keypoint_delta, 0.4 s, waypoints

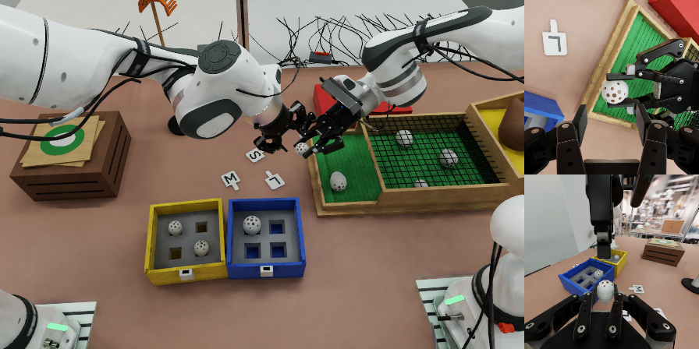R 105 678 592, -76 41 -50, -55 1 84, 37. L 72 615 568, 41 87 28, 73 -50 46, 52. Camera 869, 0 80 60, 100 0 0

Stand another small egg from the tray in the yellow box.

R501500499497501504502500497 L507507504496502498503498500
